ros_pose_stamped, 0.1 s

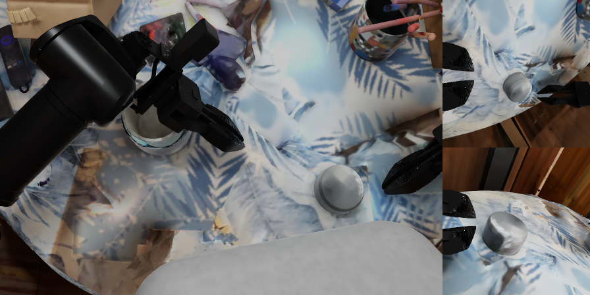R 294 -262 56, -54 71 -45, 64 0 -77, 11. L 346 23 106, -26 -73 -63, -81 -19 55, 12. Camera 156 38 894, 22 2 -98, 8 -100 0
right_pose: {position: {x: 0.2937, y: -0.2624, z: 0.0561}, orientation: {x: -0.706, y: -0.479, z: 0.031, w: 0.521}}
right_gripper: {position: 0.0107}
left_pose: {position: {x: 0.3458, y: 0.0225, z: 0.1065}, orientation: {x: 0.765, y: -0.479, z: 0.093, w: 0.420}}
left_gripper: {position: 0.0121}

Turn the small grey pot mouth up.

right_pose: {position: {x: 0.2937, y: -0.2623, z: 0.0562}, orientation: {x: -0.706, y: -0.479, z: 0.031, w: 0.521}}
right_gripper: {position: 0.0098}
left_pose: {position: {x: 0.3398, y: 0.0092, z: 0.1022}, orientation: {x: 0.759, y: -0.482, z: 0.079, w: 0.432}}
left_gripper: {position: 0.0047}
